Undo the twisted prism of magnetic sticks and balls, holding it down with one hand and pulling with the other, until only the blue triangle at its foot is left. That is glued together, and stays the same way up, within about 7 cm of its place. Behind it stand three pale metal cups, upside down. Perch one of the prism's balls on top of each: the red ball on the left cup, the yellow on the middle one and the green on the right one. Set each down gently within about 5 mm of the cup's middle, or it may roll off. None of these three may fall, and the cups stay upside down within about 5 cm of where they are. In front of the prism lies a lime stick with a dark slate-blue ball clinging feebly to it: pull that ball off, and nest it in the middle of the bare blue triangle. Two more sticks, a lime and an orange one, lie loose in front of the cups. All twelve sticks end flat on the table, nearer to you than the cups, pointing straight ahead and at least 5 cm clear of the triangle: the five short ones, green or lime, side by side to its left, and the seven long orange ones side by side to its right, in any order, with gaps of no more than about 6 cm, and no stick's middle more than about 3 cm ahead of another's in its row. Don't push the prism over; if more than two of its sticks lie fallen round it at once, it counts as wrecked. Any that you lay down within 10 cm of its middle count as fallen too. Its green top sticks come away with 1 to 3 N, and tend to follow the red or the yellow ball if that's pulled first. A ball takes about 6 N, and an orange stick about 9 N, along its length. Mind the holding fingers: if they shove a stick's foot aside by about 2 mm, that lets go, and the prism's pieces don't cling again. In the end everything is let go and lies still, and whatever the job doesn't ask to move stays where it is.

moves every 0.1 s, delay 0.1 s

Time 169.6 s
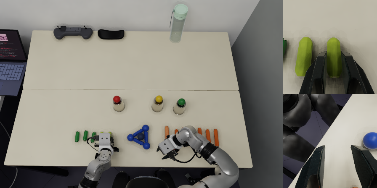C565 R514739290440571462447500584034e568696270 L456753315500564576600499500017e437728244

L499504500500500501510
L499503500499500501505
L499502500
L499502500
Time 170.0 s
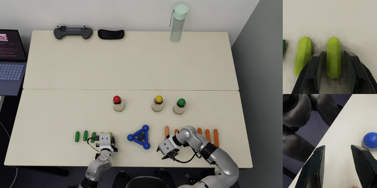C565 R514739290440571462447500584034e568696270 L456754315500564577600500500028e437728243

hold
hold
hold
hold
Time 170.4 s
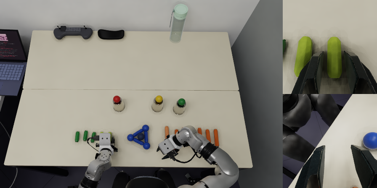C565 R514739290440571462447500584034e568696270 L455754315500565576600500500028e437728244

hold
L500494498
L500487497
L500478496
L500472496
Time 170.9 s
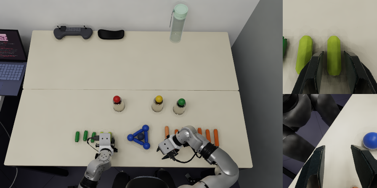C565 R514739290440571462447500584034e568696270 L455752314500566575600501500028e437727244

L495468497501500499508
L489465498501500499508
L486468499501500500515
L487472498501500500511
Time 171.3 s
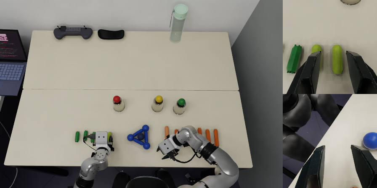C565 R514739290440571462447500584034e568696270 L454743313500565576600501500034e436726247

L492483499500500499506
L497491499
L499498500
hold
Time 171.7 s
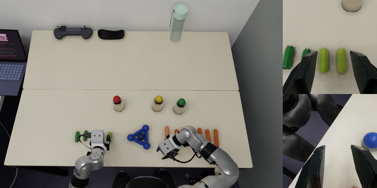C565 R514739290440571462447500584034e568696270 L451737313501565576600500499044e433724249

L498499500
L498499500
hold
hold
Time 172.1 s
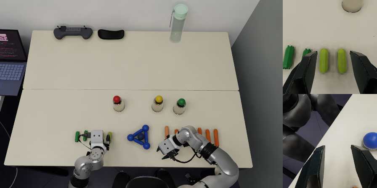C565 R514739290440571462447500584034e568696270 L451736313500565576600500499044e433724249

hold
hold
hold
hold
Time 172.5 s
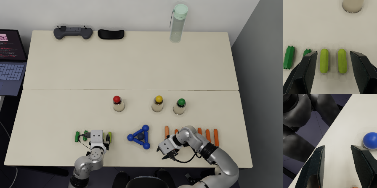C565 R514739290440571462447500584034e568696270 L451736313500565576600500500044e433724249

hold
hold
hold
hold
